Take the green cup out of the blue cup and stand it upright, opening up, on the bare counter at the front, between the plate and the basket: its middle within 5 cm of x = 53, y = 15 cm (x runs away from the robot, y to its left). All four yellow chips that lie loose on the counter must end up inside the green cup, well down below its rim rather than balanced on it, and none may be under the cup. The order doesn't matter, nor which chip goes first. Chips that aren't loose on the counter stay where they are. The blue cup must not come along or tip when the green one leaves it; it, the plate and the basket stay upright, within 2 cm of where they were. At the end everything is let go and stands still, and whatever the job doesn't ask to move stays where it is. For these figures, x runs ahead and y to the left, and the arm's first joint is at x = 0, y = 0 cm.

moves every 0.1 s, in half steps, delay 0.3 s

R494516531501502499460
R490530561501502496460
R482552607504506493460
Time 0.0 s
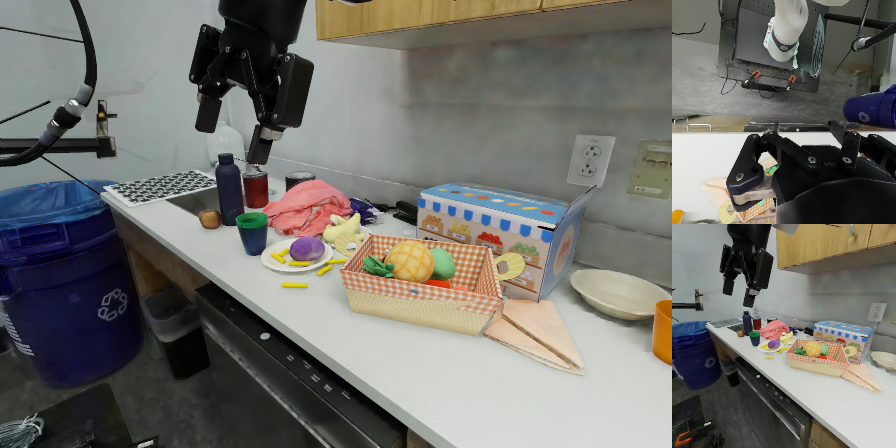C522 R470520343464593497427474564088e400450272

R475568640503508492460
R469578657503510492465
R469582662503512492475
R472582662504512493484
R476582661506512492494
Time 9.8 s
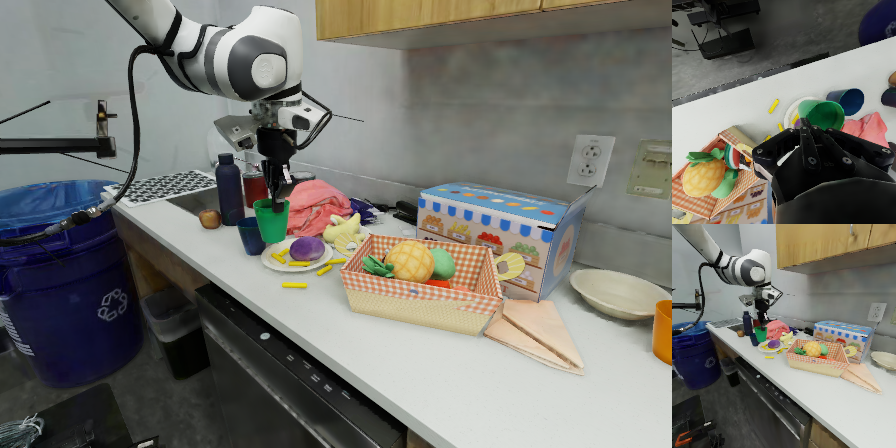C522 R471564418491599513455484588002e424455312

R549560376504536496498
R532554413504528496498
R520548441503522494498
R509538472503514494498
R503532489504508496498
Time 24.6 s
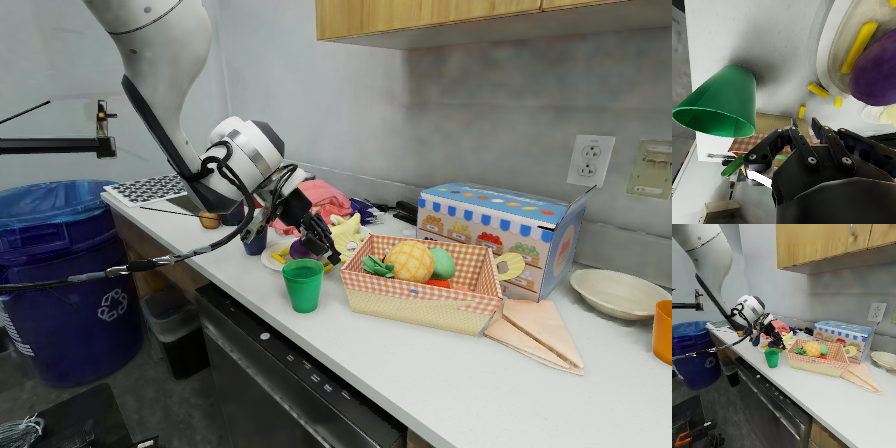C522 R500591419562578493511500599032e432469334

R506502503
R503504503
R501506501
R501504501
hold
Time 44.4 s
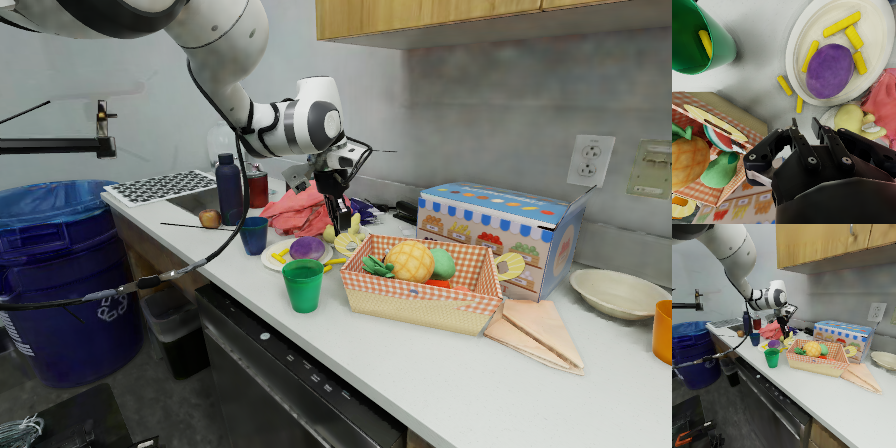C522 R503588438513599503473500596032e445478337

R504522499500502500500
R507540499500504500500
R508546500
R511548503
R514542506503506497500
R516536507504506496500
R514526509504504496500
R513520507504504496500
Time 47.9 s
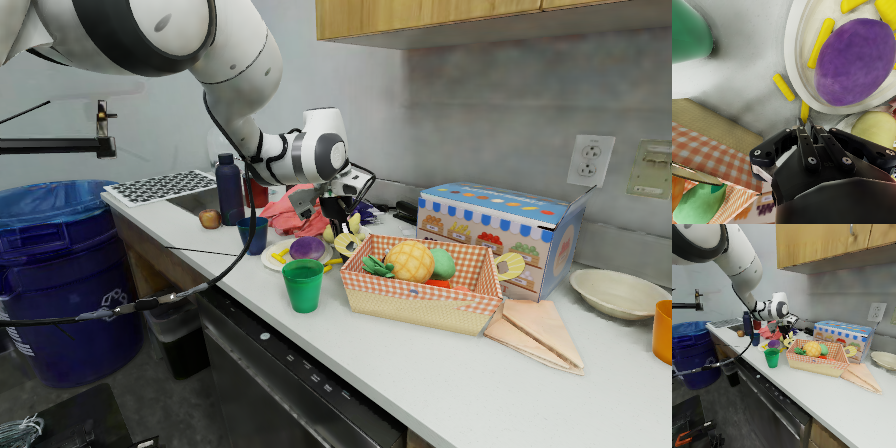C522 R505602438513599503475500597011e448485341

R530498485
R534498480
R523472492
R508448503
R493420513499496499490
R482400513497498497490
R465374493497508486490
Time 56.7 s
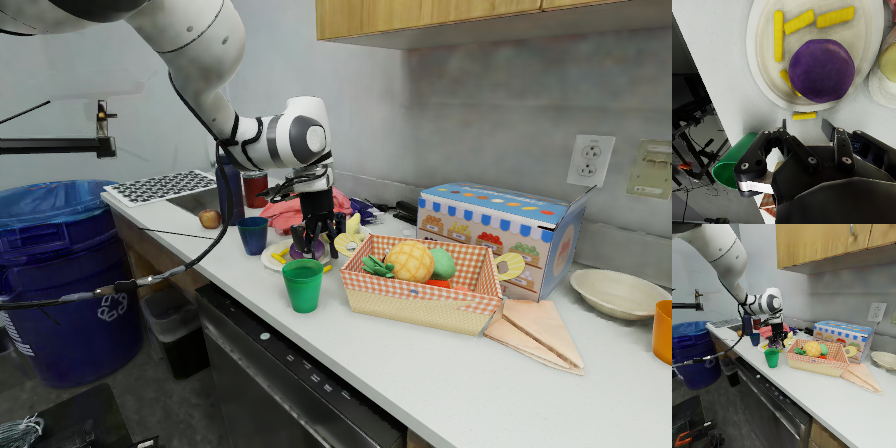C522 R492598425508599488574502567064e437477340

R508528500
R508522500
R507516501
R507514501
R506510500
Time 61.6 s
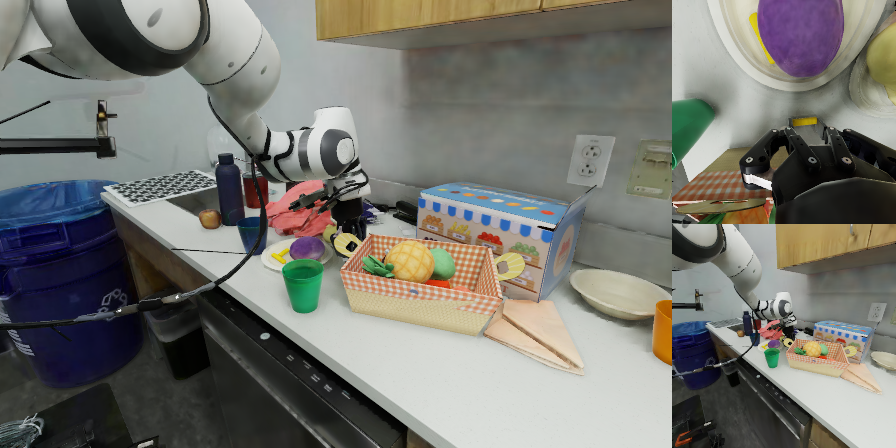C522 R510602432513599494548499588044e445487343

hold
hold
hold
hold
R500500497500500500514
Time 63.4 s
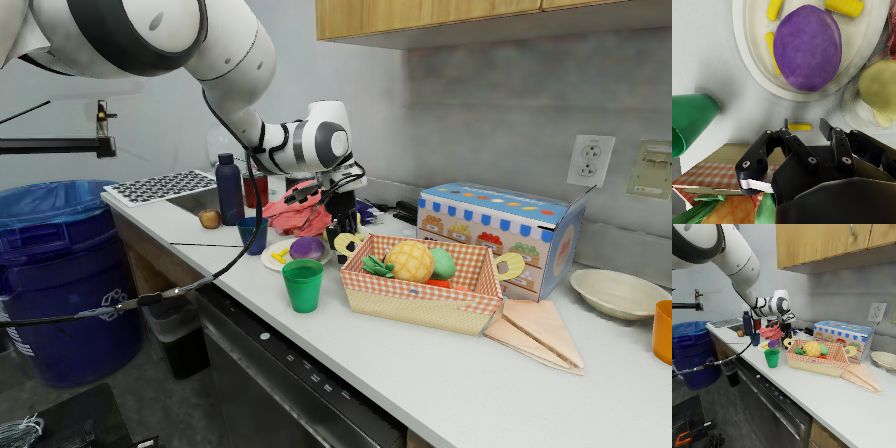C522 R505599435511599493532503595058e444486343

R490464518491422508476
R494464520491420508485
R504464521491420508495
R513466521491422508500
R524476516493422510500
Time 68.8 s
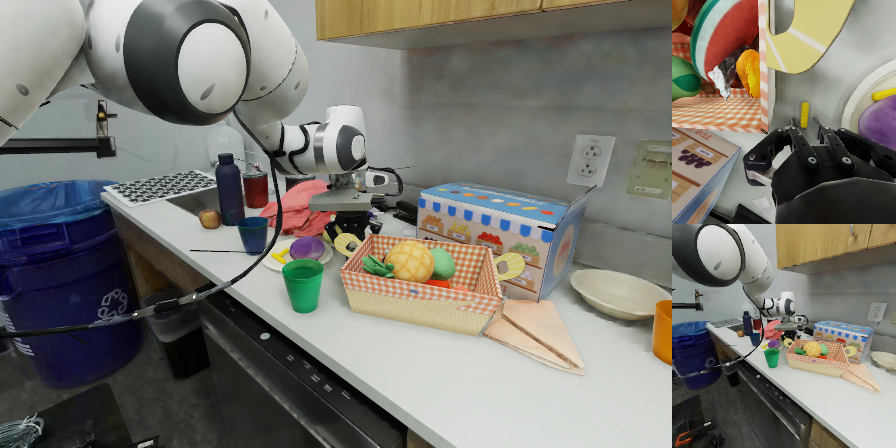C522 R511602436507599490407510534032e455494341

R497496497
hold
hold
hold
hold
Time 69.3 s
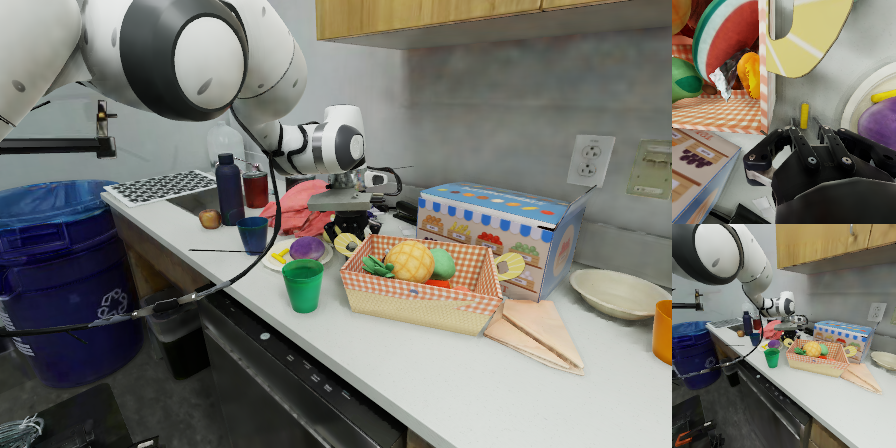C522 R510602435507599490406511534032e454493341

hold
hold
R500502503499500501468
R500502503499500501468
R500502503499500501470
R500502503499500501479
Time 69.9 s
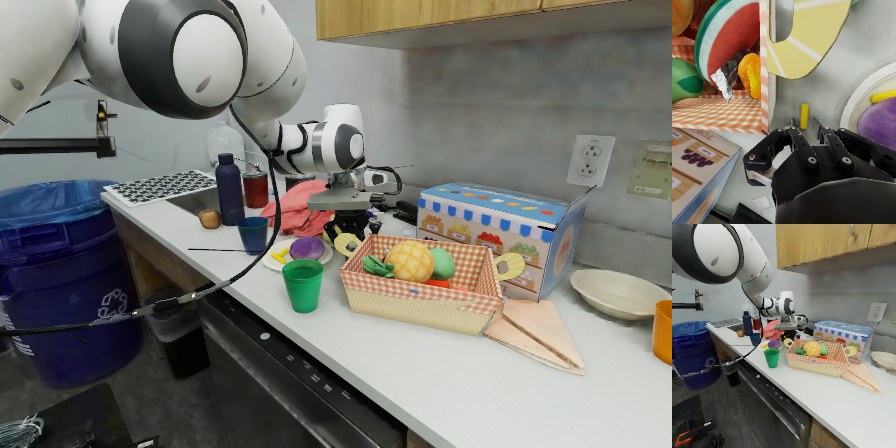C522 R510602435508599490406511534031e454493341

R500502503499500501489
R501502504499500501489
R493476507501500501489
R483450511
R466410505507500501490
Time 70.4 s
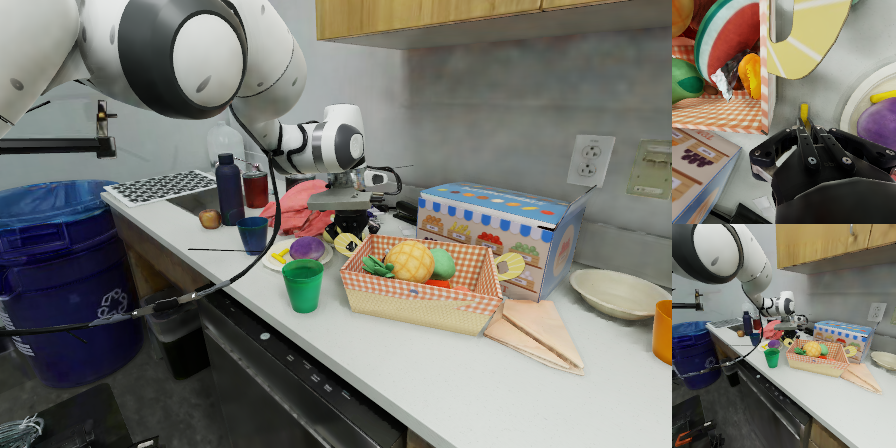C522 R510602435508599490406511534011e454492341

R452378497511498503490
R434364461516498502490
R420366424516498502490
R413396381518498502490
R411426349518498502490
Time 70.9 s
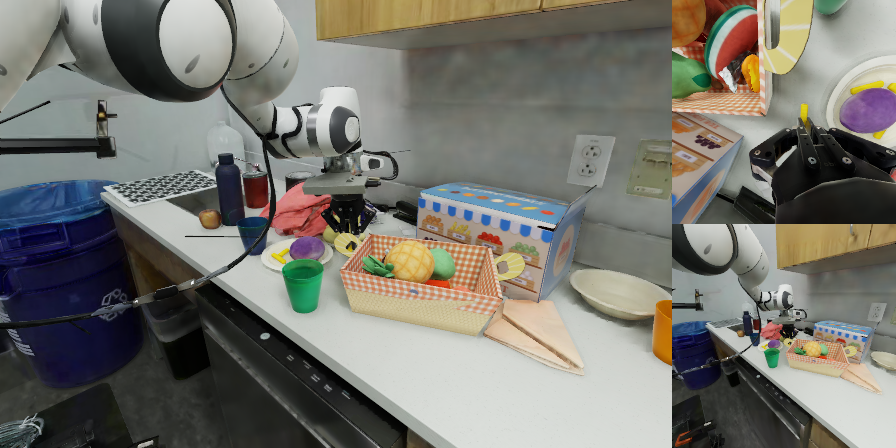C522 R507591438507600494407509535011e451487338

R414464327517498500490
R416490316518498499490
R425506327517498497490
R433514341516498496490
R446514371513498493490
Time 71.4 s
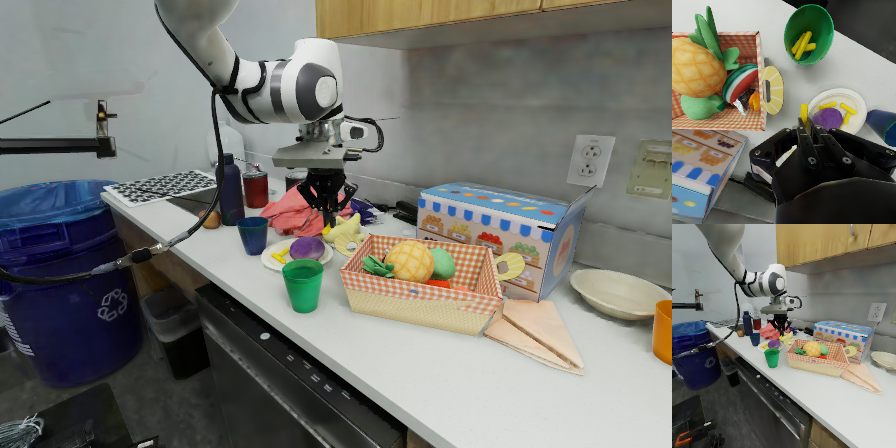C522 R495574423504600505406502535011e440465321

R458512398511498494490
R472504435509498494490
R483498460506498494490
R492496480504498493490
R496496490503496494490
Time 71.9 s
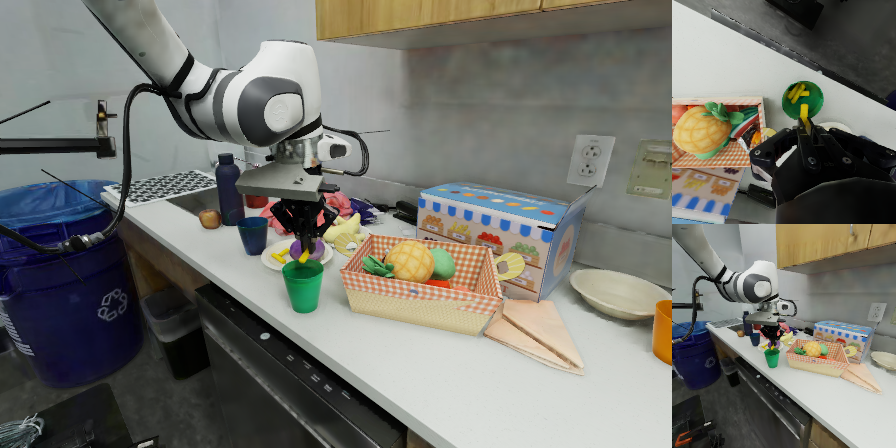C522 R485577400503599512407498536011e427454306

R497496494504496496490
R497498494504496496490
R497498494
R497498494
R499496496
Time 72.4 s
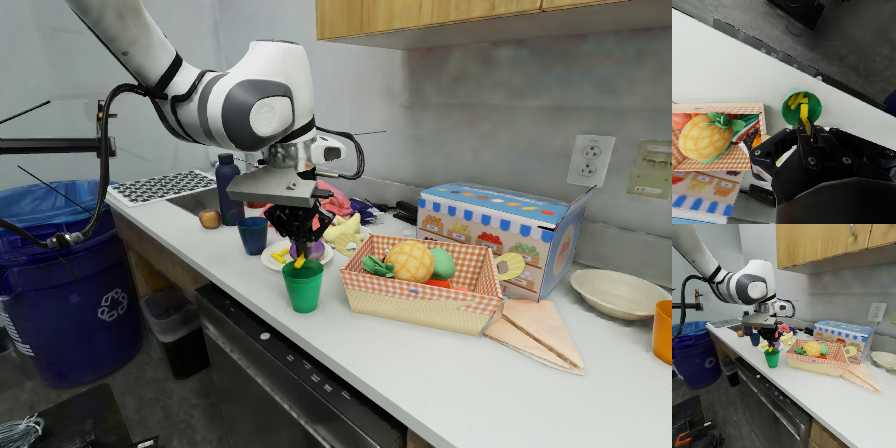C522 R484577397504599514406499535011e424452304

hold
hold
hold
hold
hold
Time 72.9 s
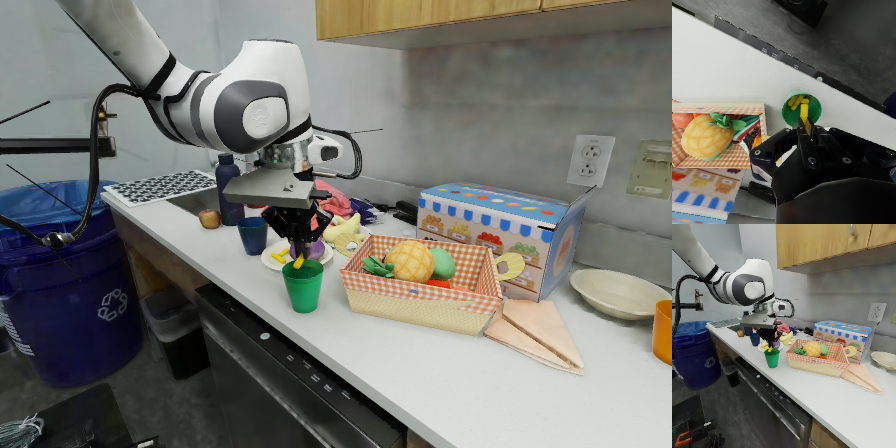C522 R484576396506599515406500534011e423452303

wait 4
R500522500
R500540497
R500556497
R501564499
R506564500
R507560501
R510542501
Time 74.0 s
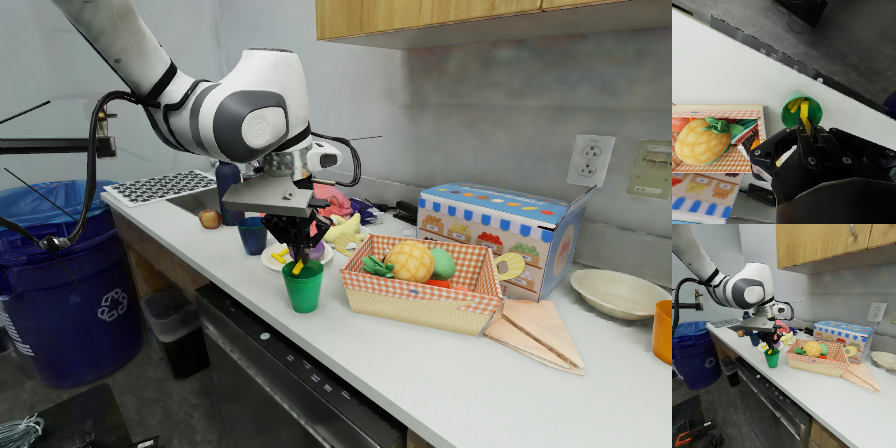C522 R483580395505599515406499534011e424452304

R511528500
R511514500497502497514
R511506500497502497510
R510504501496502496510
R510504501
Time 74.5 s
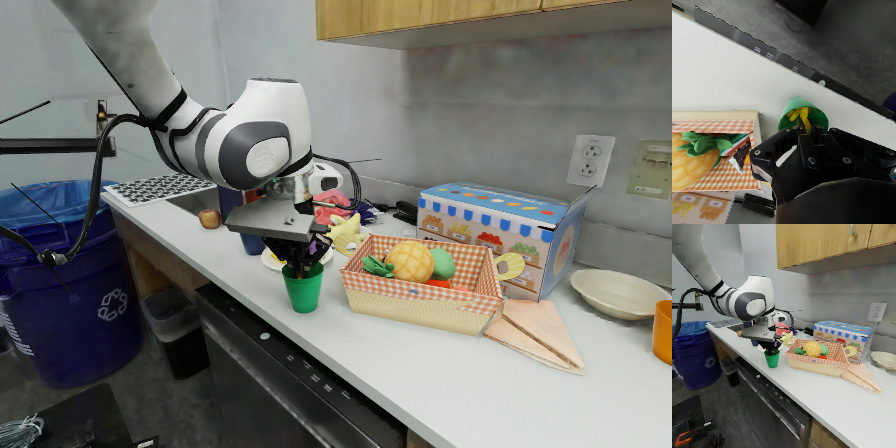C522 R482588395504599516406498534011e429454307

R507476501
R504448504
R501410504
R496378499
R490362496499502501540
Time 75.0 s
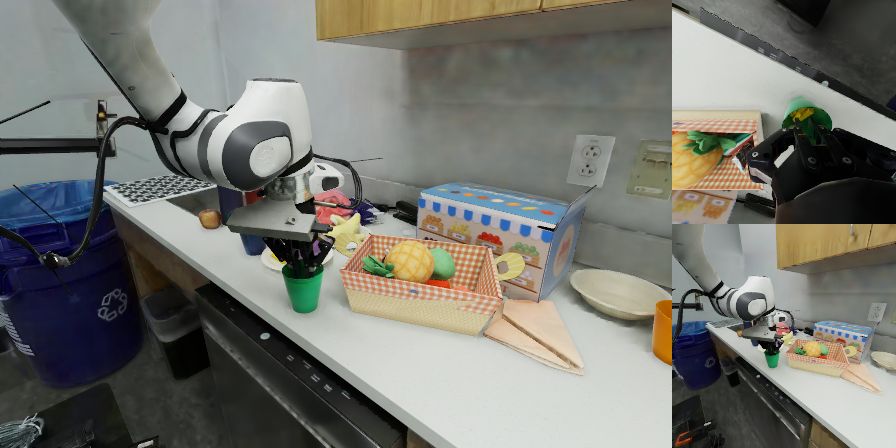C522 R484588395506599515406500534021e428454306

R483358494500500503540
R480378494501498504540
R479400493500496506540
R480438494500496506540
R482468496500496506538
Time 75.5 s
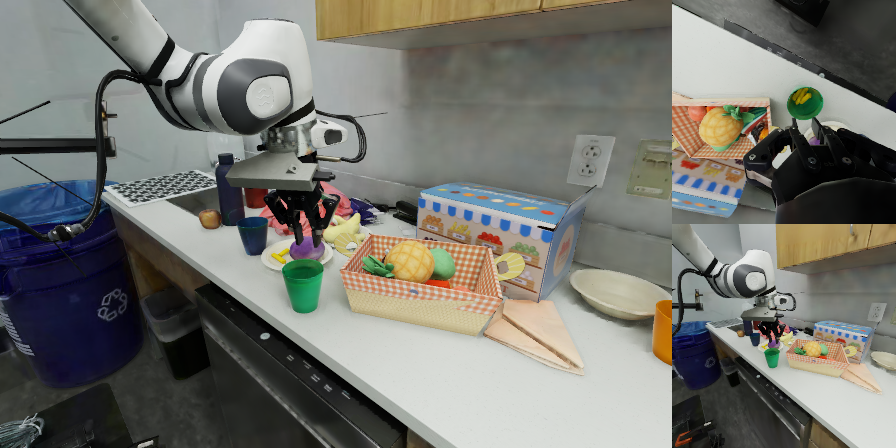C522 R486568396508599514407502536036e420451301

R482488496500496508529
R483496497500496508520
R483496497500496508512
R483494500501494507500
R486494500500496506500
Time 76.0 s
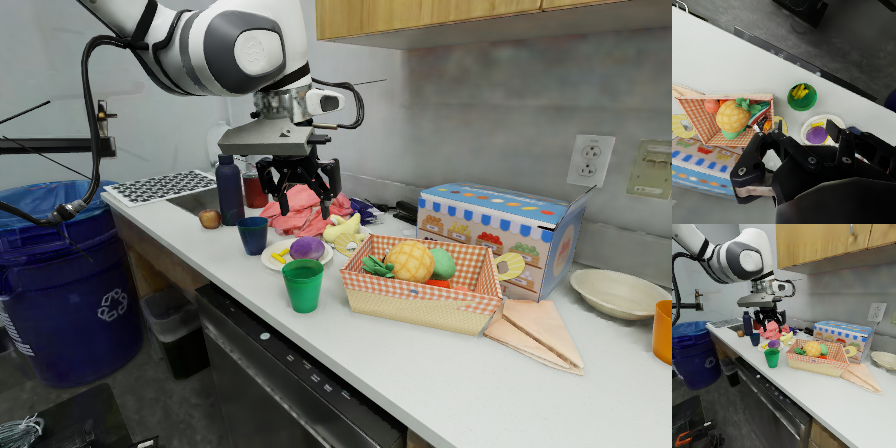C522 R486558396509599514407503537080e414450297

R490492501
R494494500
R499496499
hold
hold
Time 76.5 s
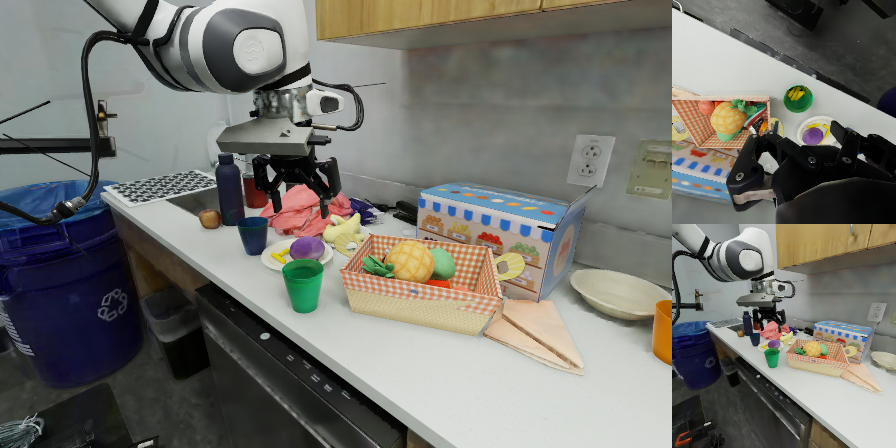C522 R484558396505599514406500535087e414450297

hold
hold
hold
hold
hold
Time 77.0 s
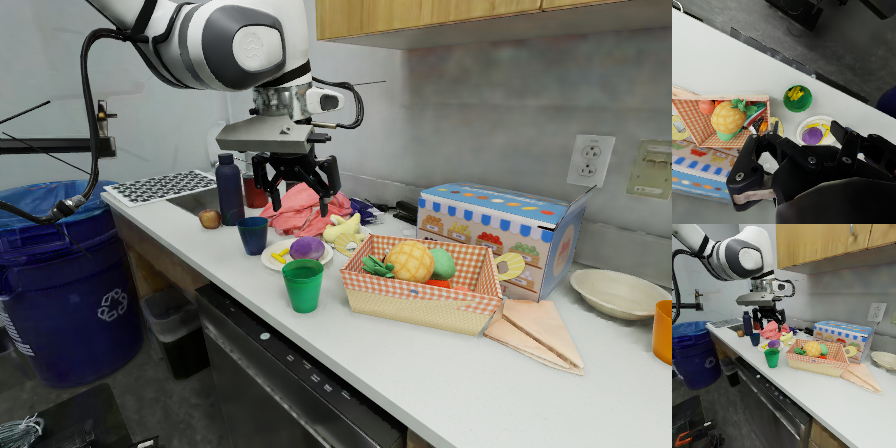C522 R484558396505599514406500535087e414449296

hold
hold
hold
hold
hold
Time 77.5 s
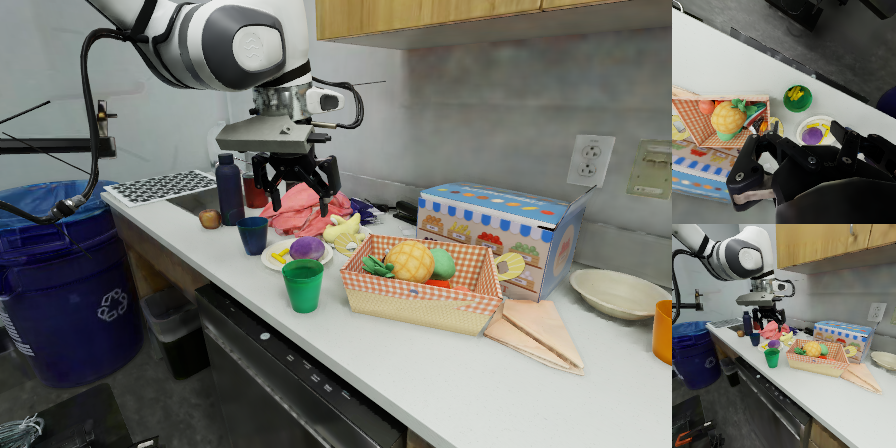C522 R484558396505599514406500535087e414449296

hold
hold
hold
hold
hold
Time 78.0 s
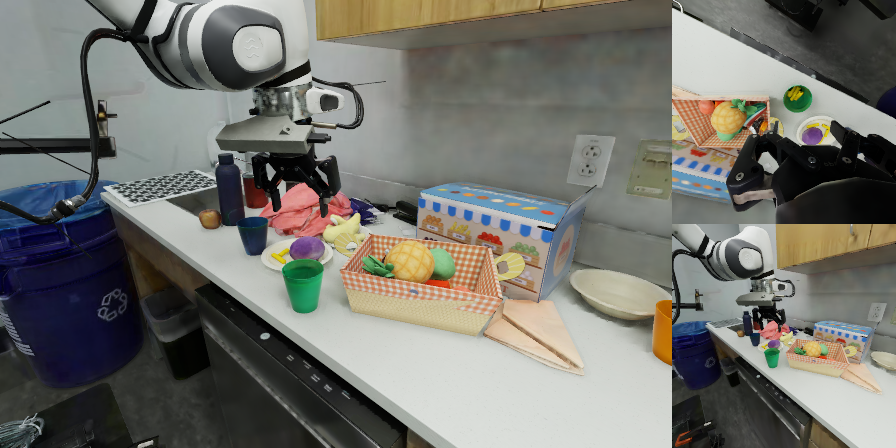C522 R484558396505599514406500535087e414449296

done
